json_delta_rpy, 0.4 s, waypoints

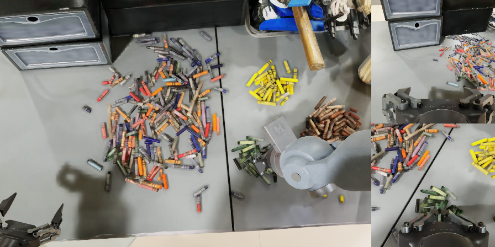R 379 -171 35, 28 15 -95, 47 -88 0, 7. L 299 317 133, 77 -25 -58, -30 -96 2, 103. Camera 125 20 1190, 29 -2 -96, -7 -100 0

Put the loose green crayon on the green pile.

{"right": {"position": {"x": -0.1, "y": -0.2, "z": -9.5}, "rotation": {"roll": -0.3, "pitch": 0.0, "yaw": 0.2}, "grip": 0.00}}
